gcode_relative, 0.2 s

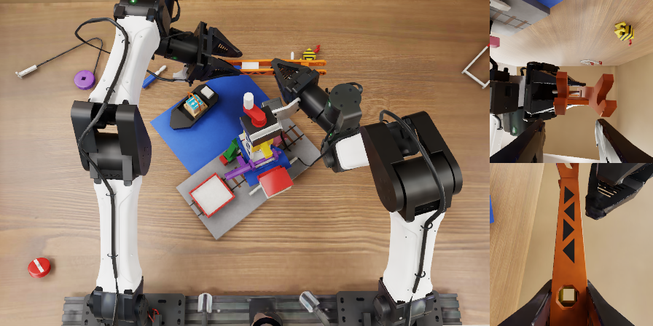R 488 -41 131, 76 66 -3, -3 8 100, 22. L 487 46 152, -6 -90 -43, 100 -5 -2, 37. Camera 29 21 890, 31 1 -95, -1 -100 -1

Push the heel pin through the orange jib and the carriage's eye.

T1 G91 G1 X0.3 Y-0.4 Z-1.2 A-0.1 B0.2 C0.2 S0.0
T2 G91 G1 X0.4 Y4.7 Z1.9 A0.1 B-0.4 C0.2 S36.1
